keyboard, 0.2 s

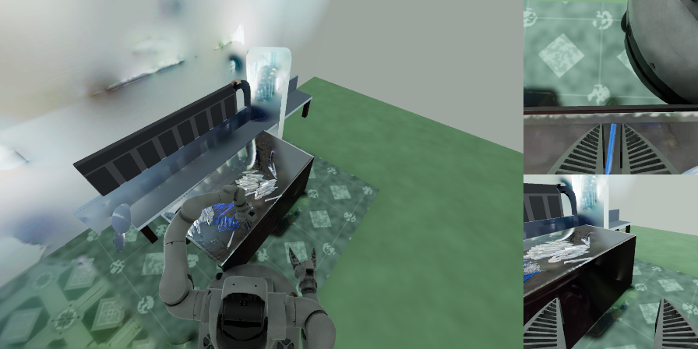R 242 1151 443, 4 38 93, 100 -1 -4, 119. L -57 1300 645, 17 98 -14, -61 0 -79, 21. Camera 1316, 2 76 64, 100 -2 0

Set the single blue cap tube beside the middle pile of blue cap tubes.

L> d1 r3
